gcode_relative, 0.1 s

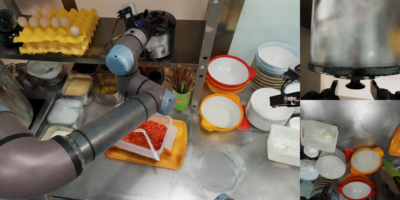R 374 -366 428, 50 -1 -87, 0 100 -1, 88. L 721 38 518, 95 -31 -7, 31 95 0, 61. Camera -16 7 957, 60 6 -80, 4 -100 -5

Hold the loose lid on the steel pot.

T2 G91 G1 X0.8 Y-0.5 Z0.1 A-0.1 B-0.2 C-0.3 S61.6
